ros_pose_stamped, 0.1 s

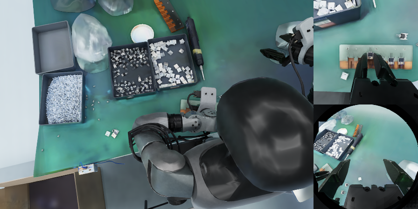R 309 -260 207, 72 37 -59, 41 -91 -6, 82. L 196 -42 20, 48 -16 -86, -29 -96 1, 14. Camera 38 160 756, 26 -5 -96, -19 -98 0
right_pose: {position: {x: 0.3088, y: -0.2602, z: 0.2070}, orientation: {x: -0.873, y: -0.177, z: -0.439, w: 0.121}}
right_gripper: {position: 0.0818}
left_pose: {position: {x: 0.1961, y: -0.0420, z: 0.0198}, orientation: {x: 0.956, y: -0.139, z: 0.256, w: 0.044}}
left_gripper: {position: 0.0142}

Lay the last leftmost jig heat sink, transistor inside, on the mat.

right_pose: {position: {x: 0.3088, y: -0.2603, z: 0.2071}, orientation: {x: -0.873, y: -0.177, z: -0.439, w: 0.121}}
left_pose: {position: {x: 0.1962, y: -0.0420, z: 0.0198}, orientation: {x: 0.955, y: -0.140, z: 0.257, w: 0.044}}
left_gripper: {position: 0.0075}
